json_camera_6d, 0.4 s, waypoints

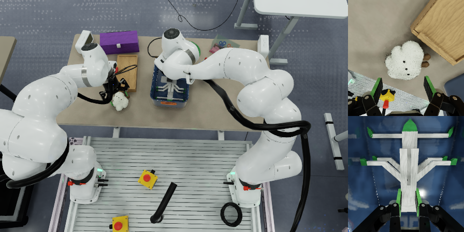R -10 -216 1281, -1 41 91, -100 -9 3, 30. L -286 -85 1210, 14 57 81, 79 -56 26, 85. Camera 1149, 2 -39 -92
{"right": {"position": [-0.010, -0.216, 1.281], "rotation": [-0.095, 0.907, -0.411, -0.995, -0.090, 0.031], "gripper": 0.030}, "left": {"position": [-0.286, -0.085, 1.210], "rotation": [-0.599, -0.604, 0.526, 0.789, -0.558, 0.257], "gripper": 0.085}}

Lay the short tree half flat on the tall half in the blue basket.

{"right": {"position": [-0.012, -0.207, 1.301], "rotation": [-0.098, 0.909, -0.406, -0.995, -0.094, 0.030], "gripper": 0.000}, "left": {"position": [-0.286, -0.085, 1.209], "rotation": [-0.593, -0.607, 0.530, 0.792, -0.560, 0.245], "gripper": 0.085}}
